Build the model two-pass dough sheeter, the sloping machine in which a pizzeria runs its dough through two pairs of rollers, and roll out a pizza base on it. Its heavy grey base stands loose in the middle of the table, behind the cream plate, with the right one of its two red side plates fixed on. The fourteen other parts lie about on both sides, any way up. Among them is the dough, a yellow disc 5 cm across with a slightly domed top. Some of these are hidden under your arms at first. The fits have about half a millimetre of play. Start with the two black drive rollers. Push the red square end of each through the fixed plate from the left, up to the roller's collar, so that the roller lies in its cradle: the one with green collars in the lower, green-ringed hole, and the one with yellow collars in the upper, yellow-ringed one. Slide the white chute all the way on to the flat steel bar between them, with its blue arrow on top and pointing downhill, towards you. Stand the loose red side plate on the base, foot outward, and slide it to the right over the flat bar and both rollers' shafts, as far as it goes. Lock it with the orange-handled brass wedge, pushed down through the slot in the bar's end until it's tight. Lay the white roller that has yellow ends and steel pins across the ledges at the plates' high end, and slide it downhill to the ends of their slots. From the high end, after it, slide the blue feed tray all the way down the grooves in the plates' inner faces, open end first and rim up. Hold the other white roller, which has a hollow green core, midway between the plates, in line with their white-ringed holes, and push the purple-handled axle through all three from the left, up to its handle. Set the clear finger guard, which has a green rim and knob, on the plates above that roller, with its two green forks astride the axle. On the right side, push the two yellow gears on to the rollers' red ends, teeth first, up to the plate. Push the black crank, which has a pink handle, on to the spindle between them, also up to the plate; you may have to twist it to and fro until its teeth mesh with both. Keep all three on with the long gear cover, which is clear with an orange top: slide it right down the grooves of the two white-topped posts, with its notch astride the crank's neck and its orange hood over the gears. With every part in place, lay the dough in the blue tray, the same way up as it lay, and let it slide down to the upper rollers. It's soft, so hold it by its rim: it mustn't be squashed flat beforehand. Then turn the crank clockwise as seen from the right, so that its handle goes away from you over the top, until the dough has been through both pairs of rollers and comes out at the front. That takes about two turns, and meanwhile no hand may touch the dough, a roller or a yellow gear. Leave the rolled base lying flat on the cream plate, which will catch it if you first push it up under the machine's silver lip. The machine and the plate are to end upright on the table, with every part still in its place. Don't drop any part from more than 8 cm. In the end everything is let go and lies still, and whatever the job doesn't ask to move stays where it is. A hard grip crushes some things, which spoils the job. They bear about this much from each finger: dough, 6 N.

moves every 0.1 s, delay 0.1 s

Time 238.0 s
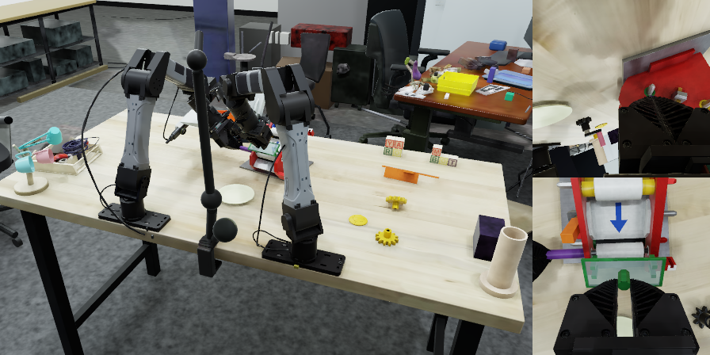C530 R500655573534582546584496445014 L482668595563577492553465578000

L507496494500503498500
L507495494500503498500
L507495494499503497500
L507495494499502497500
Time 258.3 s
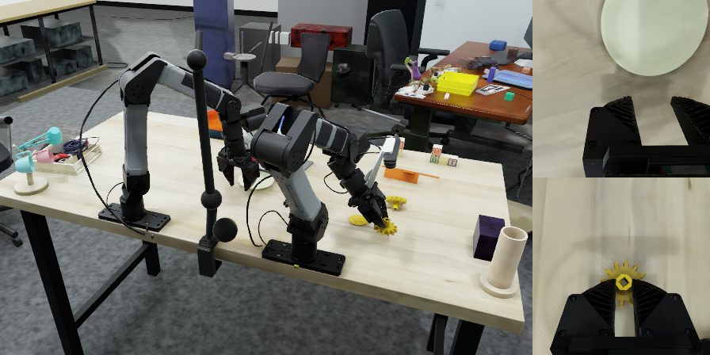C530 R581667492563575479469499405018 L484676551518598513579494438049

R477461563529497517490 L492474498519513477500
R470472571533497522490 L491475498521514477500
R462486575532497528490 L491475498523514477524
R457491575531496532490 L491476498524514478524
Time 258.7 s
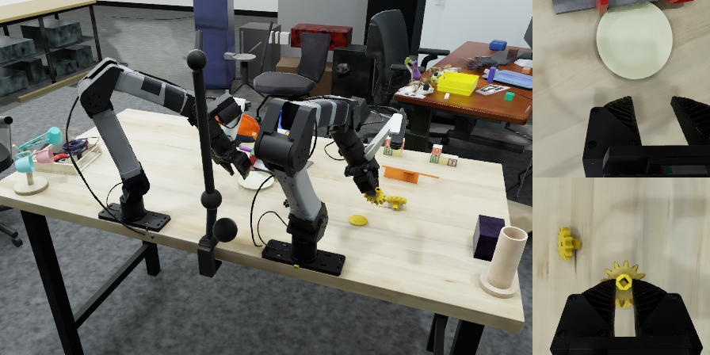C530 R574657510548588504471520406018 L483666552549582529568485428061

R456492578530496534490 L491479497524512480532
R455491579530496536490 L491481497524511481521
R454493579527496538490 L491484497523509483510
R452494578525495540490 L492486497522507485500
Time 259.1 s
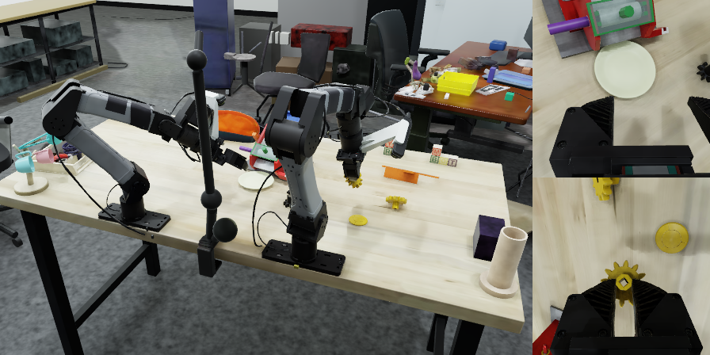C530 R564657531517594529464533413018 L482658553572556542557488418092

R451500574522494541490 L493489498519505489500
R450503572520494543490 L494492497516504491500
R450512566516493543490 L496494497513504493500
R451518562514493542490 L497497496511503494500
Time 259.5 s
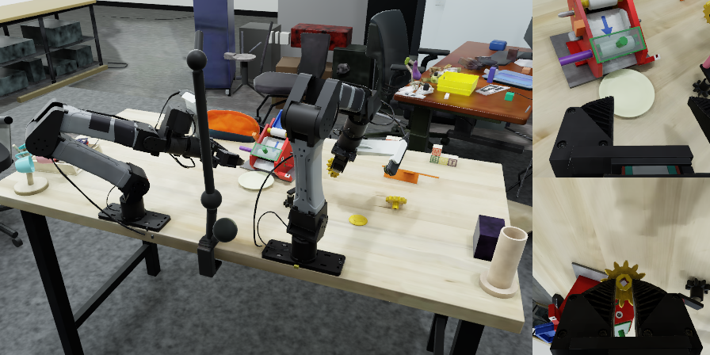C530 R553664552480587545454532417018 L481652553580535548553494415092

R451519552511493536490 L498500496507503497500
R451517542508494530490 L498502496504502499500
R451511530505495522490 L499502496503502500500
R453510520502497516490 L500502496502502500500
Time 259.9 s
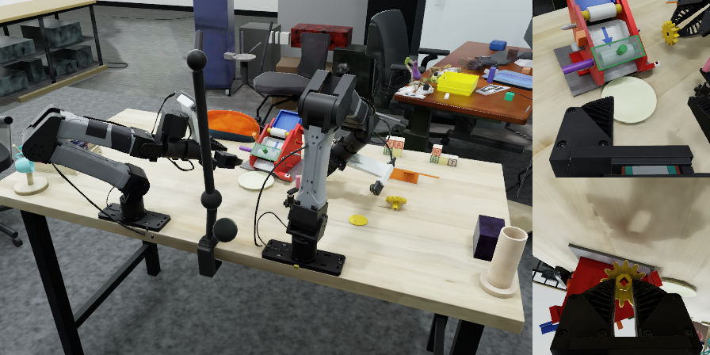C530 R542672567456573551452529417018 L480652553582531549552497415092

R458509511499499512490 L500502496
R465509506497500510490 L500502496
R472508503496500508490 L500501497
R477507503497500507490 L501500497
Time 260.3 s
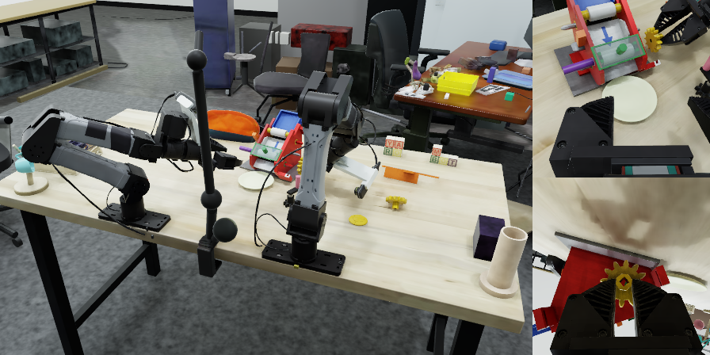C530 R533674571451570552451527417018 L480652553582531549552498414092

R482506501497500506490 L501499498
R486506499497500505490 L501500498
R489506498497500505490
R490505498498499504490
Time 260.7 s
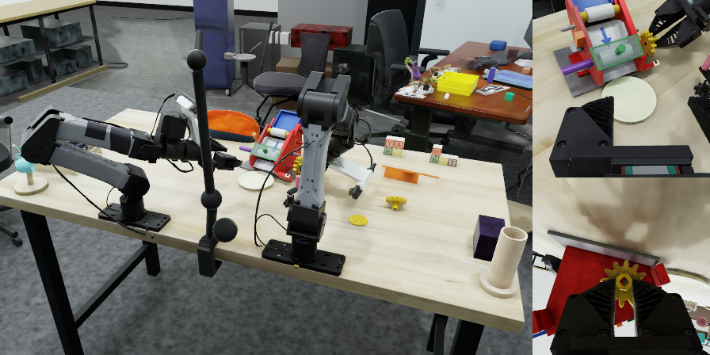C530 R531674572450569552450526418018 L480652553582530548551499414092

R490505498498499504490
R490505498498499504490
R491504498498499503490
R493501499
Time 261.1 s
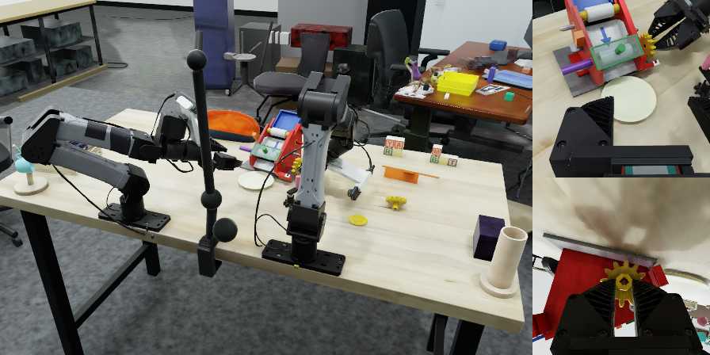C530 R530675571449570551449523417018 L480652553582530548551499414092

R496499500
R498499500
hold
hold
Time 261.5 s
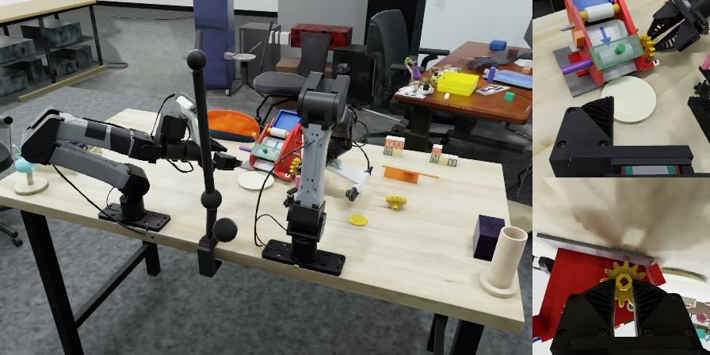C530 R529675571448569550449523417018 L480652553582530548551499414092

hold
R499500501
R499499502
R498499503501500500490
R497499503
R497500503
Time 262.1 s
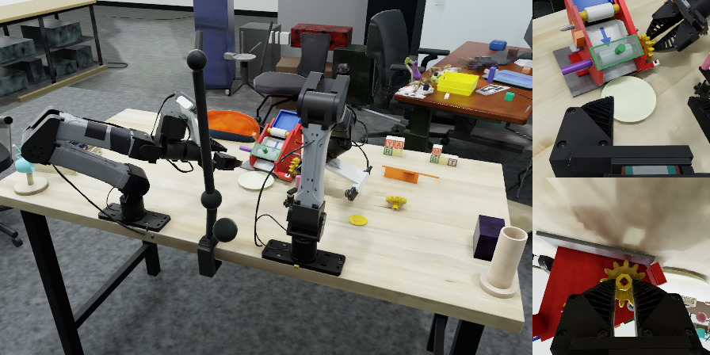C530 R528675572448568551450524417018 L480652553582530548551499414092

R496500501
R497500501
R497500502
R496500503
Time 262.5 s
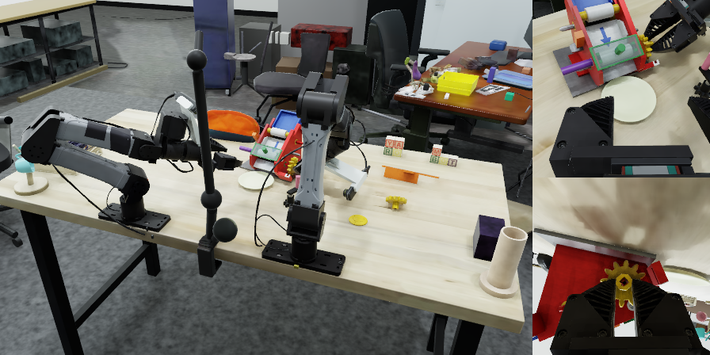C530 R527675573447568551450523417018 L480652553582530548551499414092

R495500504
R496500503
R496500503
R495499504500500500490
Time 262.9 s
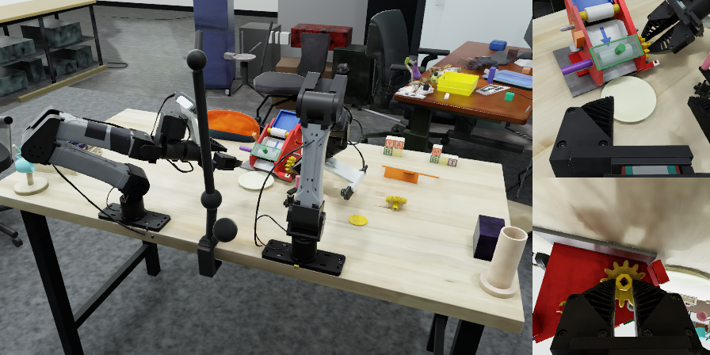C530 R525675574447568551450523417018 L480652553582530548551499414092

R496499503
R495499504
R494498504
R494498504
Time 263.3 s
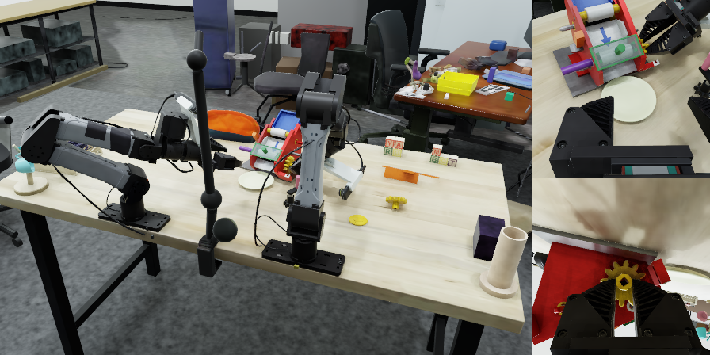C530 R524675575447568551450523417018 L480652553582530548551499414092

R494498504
R493498504
R494498504
R493497504
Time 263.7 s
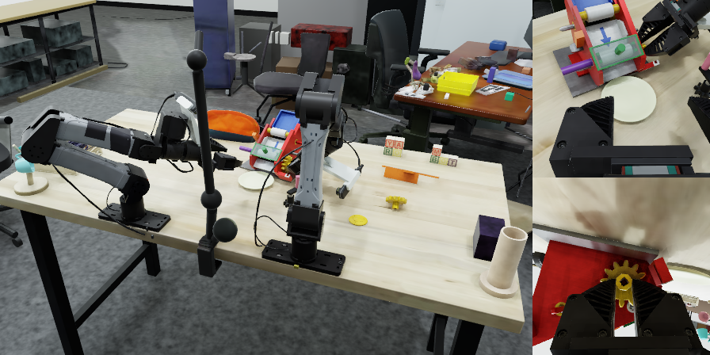C530 R522675575447568551450523417018 L480652553582530548551499414092

R491497504
R491497504
R491497504
R500500500500500500490
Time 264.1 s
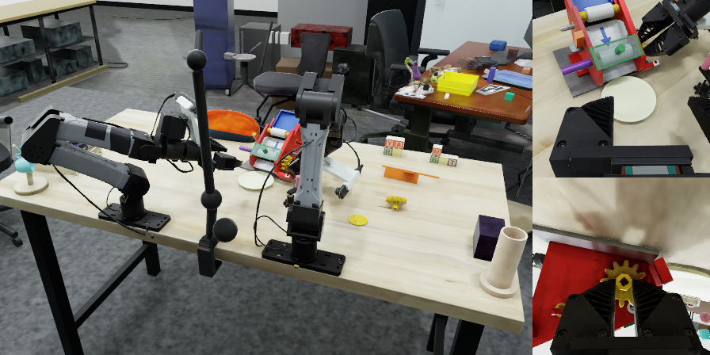C530 R522675576448568551449523417018 L480652553582530548551499414092

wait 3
R500495503502500500490
R502489505503500500490
R501490505503500500514
R501490505503500500514
R501490505503500500512
R502491505503501500500
R507482502503501498500
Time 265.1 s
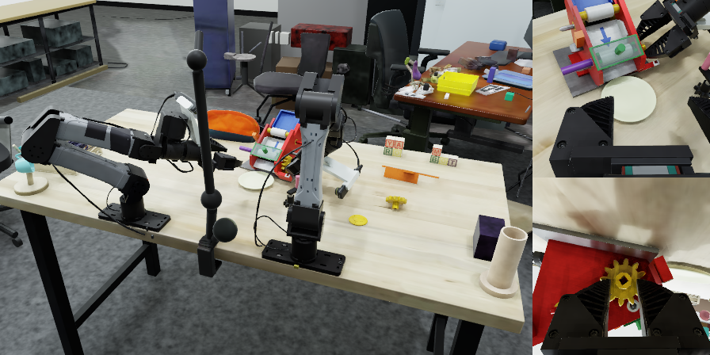C530 R522675576447568551449522417031 L480652553582530548551499414092

R511472498503502497500
R515468488507499494500
R520465482513495490500
R530472475519491482500
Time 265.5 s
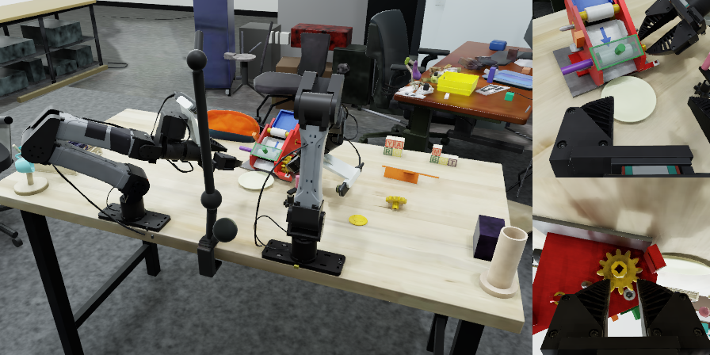C530 R524668572448567553449526418031 L480652553582530548551499414092

R534483466522487477500
R538490462524485471500
R539492462525483468500
R538493462525481464514
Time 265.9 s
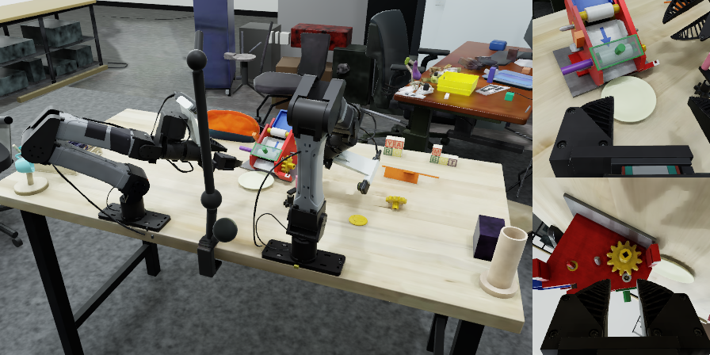C530 R537663562458565564466554423031 L480652553582530548551499414092

R538494462524481462514
R537496462522480460507
R537497463520481459500
R536499464518480457500
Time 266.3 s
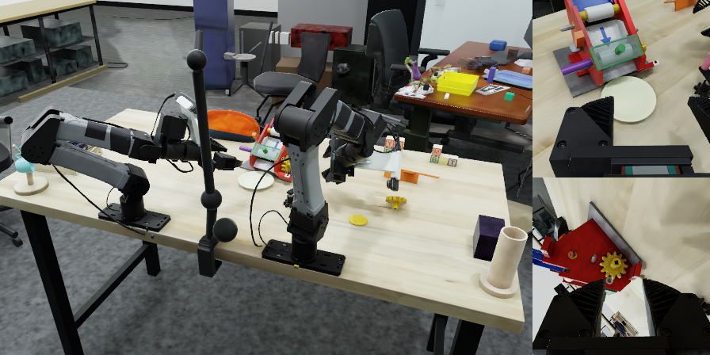C530 R551662550472562573499576435045 L480652553582530548551499414092

R535500463517481456500
R534503464515481455500
R533504464512481454500
R533507465509481454500
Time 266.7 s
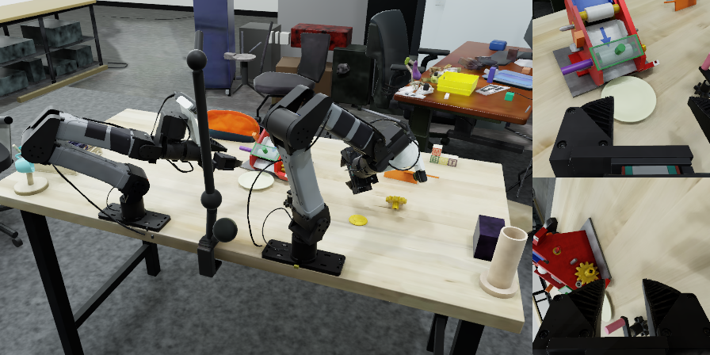C530 R565663538488560579538577448045 L480652553582530548551499414092

R534508466507481453500
R533511466505482453500
R532515466503482454500
R531516468501483455500
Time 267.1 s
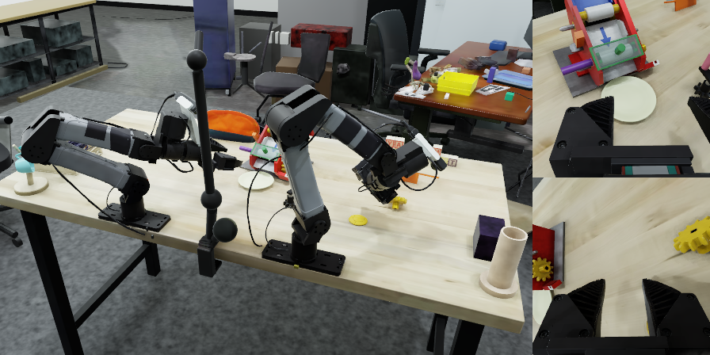C530 R578665526505557582573554458045 L480652553582530548551499414092

R530516469499484456500
R526515473498485460500
R523515476496487464500
R517515487497489472500
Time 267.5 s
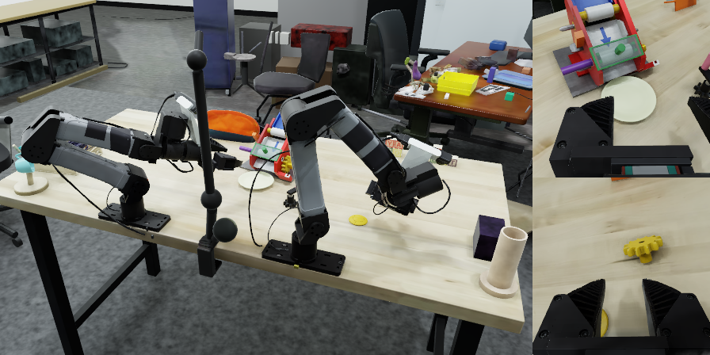C530 R590670517519554582593517467045 L480652553582530548551499414092

R513516496497491478500
R505516506498494489500
R500516512499497497500
R496513509
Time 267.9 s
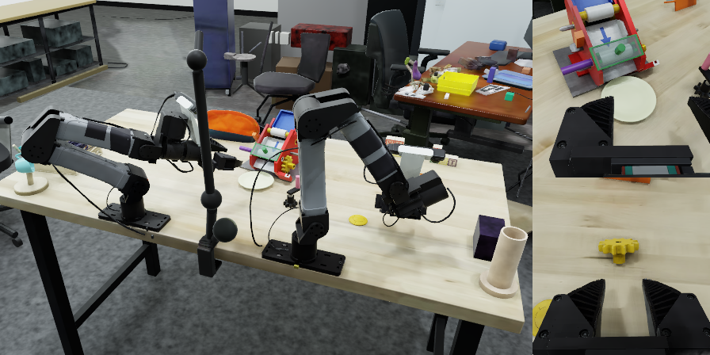C530 R595673518524550583597496475045 L480652553582530548551499414092

R495511503499500504500
R496509499499501504500
R497508499498501503500
R497507499498501503500
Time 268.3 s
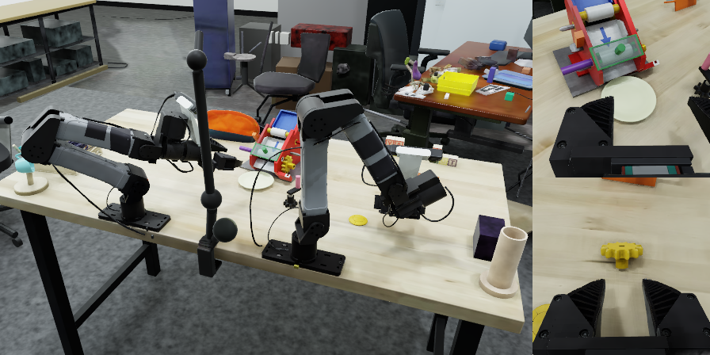C530 R595674519523551583597497475045 L480652553582530548551499414092

R497507498499501502500
R497506498
R498505499
hold
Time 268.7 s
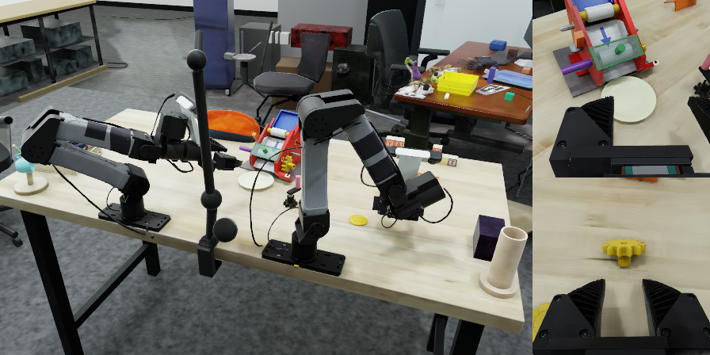C530 R594676519522552583597499475045 L480652553582530548551499414092

hold
hold
hold
R502503508
R504507515499500501500
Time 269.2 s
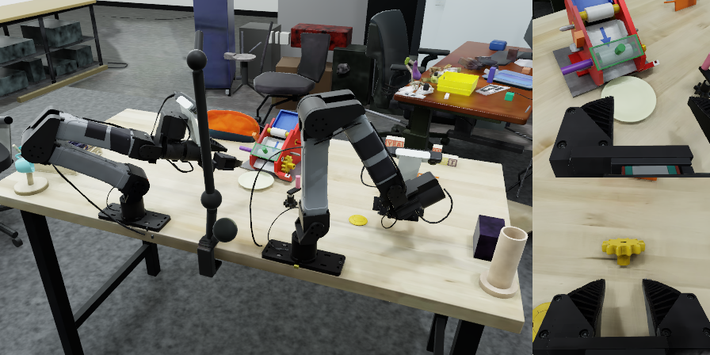C530 R595676519523551583597497475045 L480652553582530548551499414092

R503511520
R503514519499501504500
R503513516499502503500
R502513513499502504500
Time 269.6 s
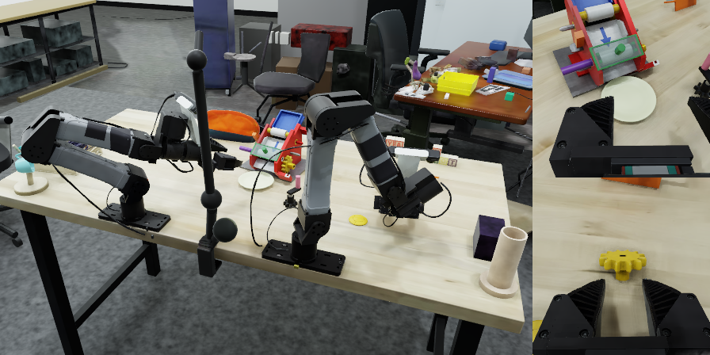C530 R596679526522551583597496476045 L480652553582530548551499414092

R501511509499502504500
R502509507500502503500
R502505504
R500503502
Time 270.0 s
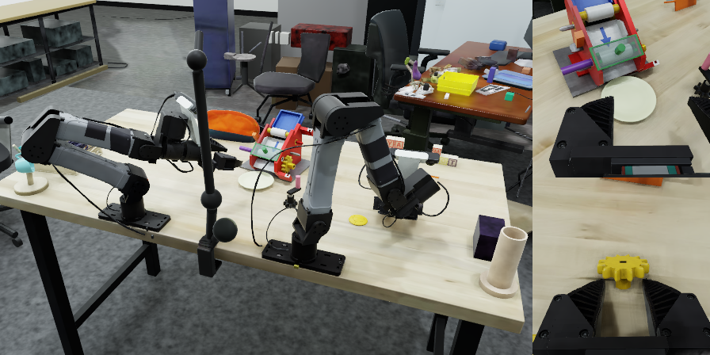C530 R597682529523552582597498475045 L480652553582530548551499414092

R499502501
hold
hold
hold
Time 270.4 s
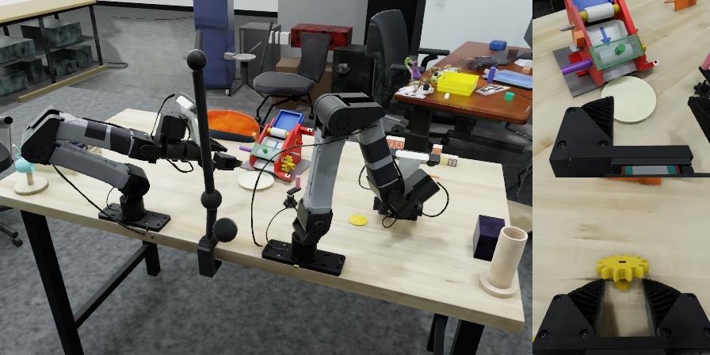C530 R597682529523552582597499474045 L480652553582530548551499414092

hold
hold
hold
R500500500500500500460
R500500500500500500460
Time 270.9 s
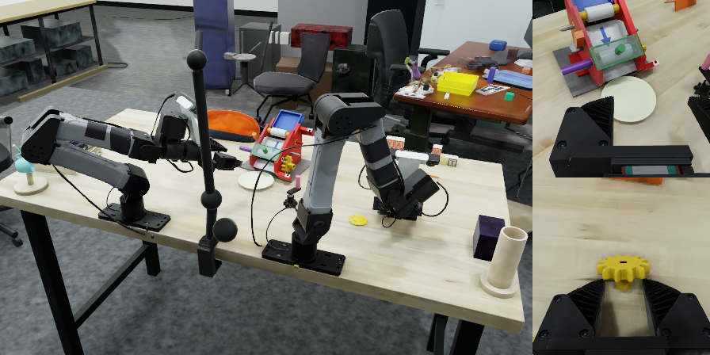C530 R597682529522552582597499474022 L480652553582530548551499414092

R500500500500500500478
R500500500500500500484
R500500500500500500484
R500500500500500500484
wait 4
R502486502500499498490
R504472505499499497490
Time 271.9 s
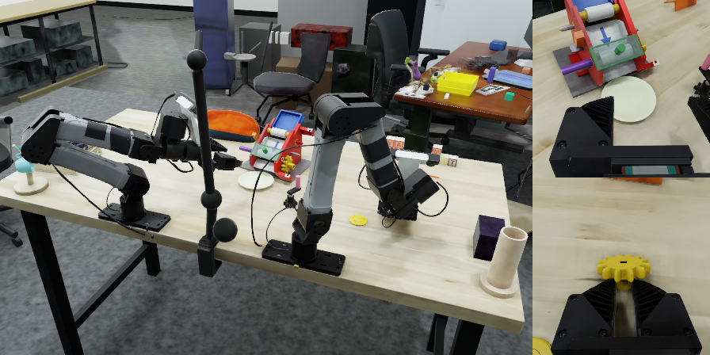C530 R597682529522552582597500474017 L480652553582530548551499414092

R501457513498496495490
R503445522497494491490
R500436536495489485490
R494436545492484482490
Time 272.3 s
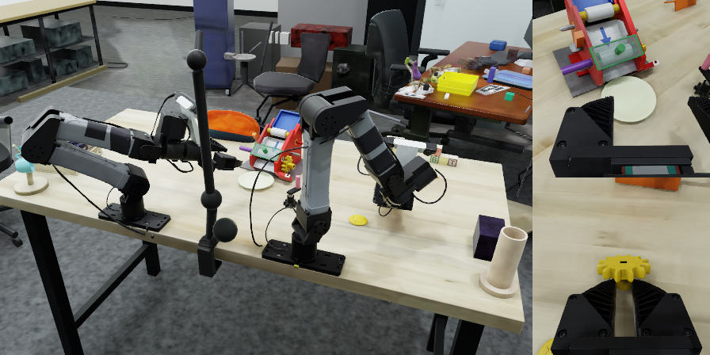C530 R591674534514558580598502481017 L480652553582530548551499414092

R486447550487478480490
R484457550485475478490
R484464548485473475490
R485470546485472473490
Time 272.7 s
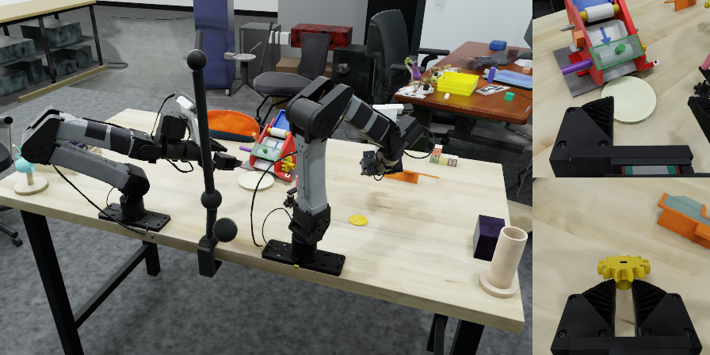C530 R580662551500570571599489511017 L480652553582530548551499414092

R483478543485471473490
R481480543487470472490
R476484544488469472490
R470487545489469472490
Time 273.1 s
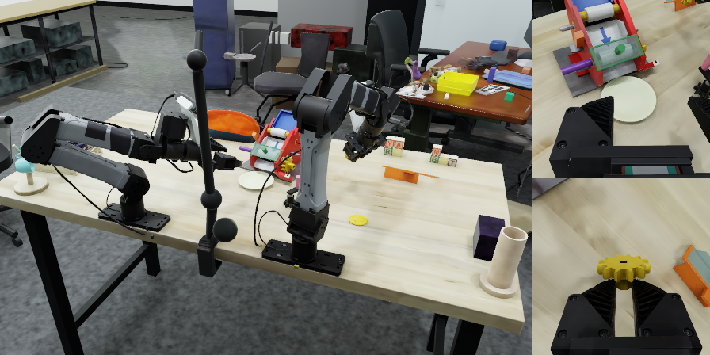C530 R568659565494582556585474547017 L480652553582530548551499414092

R465493543491471474490
R463497539493474476490
R466500532495480480490
R470501528497485484490
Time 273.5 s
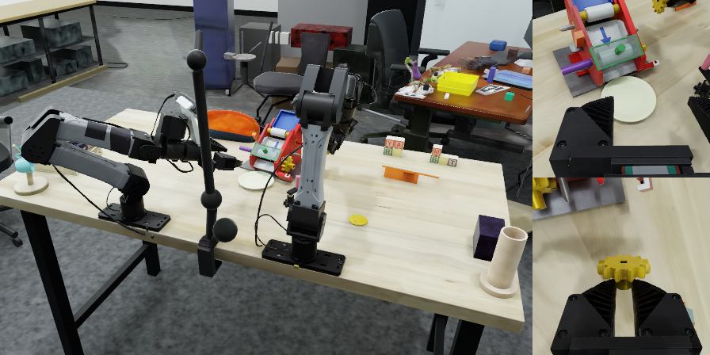C530 R552661578495589545559466573018 L480652553582530548551499414092

R478498522502491486490
R485495519507496488490
R490493515509499490490
R491498504506501493490
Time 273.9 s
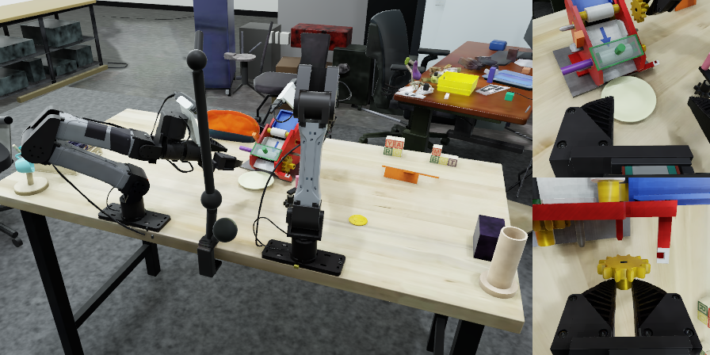C530 R543664586501588548547457577018 L480652553582530548551499414092

R493493502506502494490
R495487503507502495490
R497482502507502496490
R500480502507502497490
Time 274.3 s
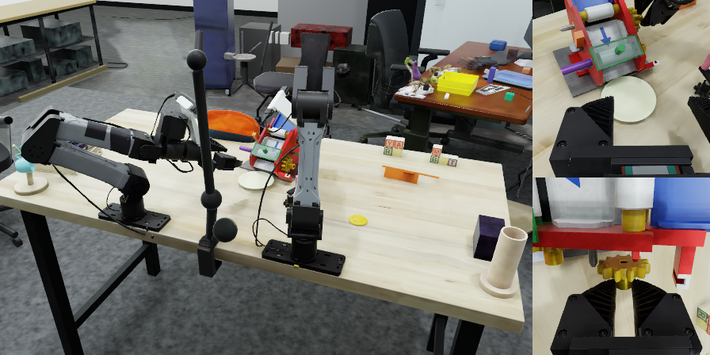C530 R539668586504587550545454577018 L480652553582530548551499414092

R502480502506502498490
R503481502505502499490
R502481501505501499490
R502481502505501499490
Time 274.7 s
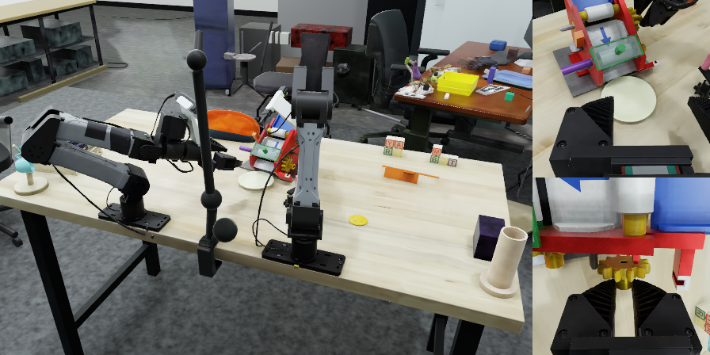C530 R539667586505586551545453576018 L480652553582530548551499414092

R502481501505501499490
R502483502504501499490
R502489502503500499490
R501496501
